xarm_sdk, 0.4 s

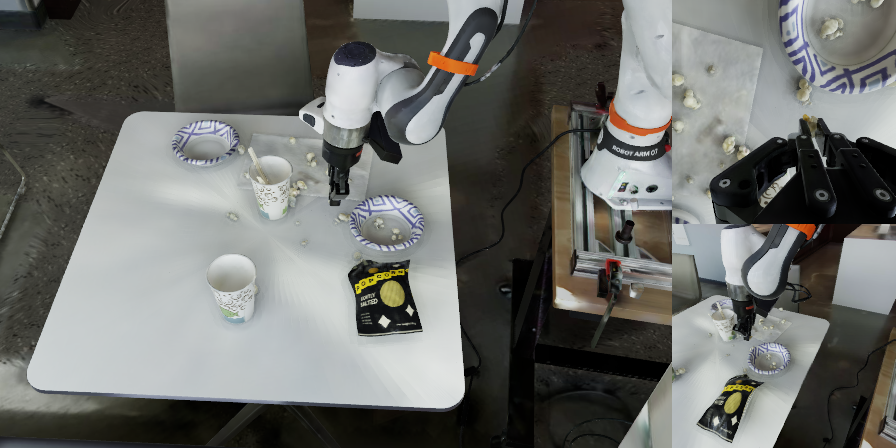R 566 216 69, 11 2 -99, -30 95 -1, 13. Camera 351 1224 1105, 14 -66 -73, -98 -20 0
arm.set_servo_cartesian([566.1, 216.3, 69.4, -179.2, 6.4, -162.4])
arm.set_gripper_position(121)

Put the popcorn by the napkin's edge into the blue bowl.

arm.set_servo_cartesian([503.1, 230.7, 88.1, -179.8, 3.1, -163.3])
arm.set_gripper_position(1)
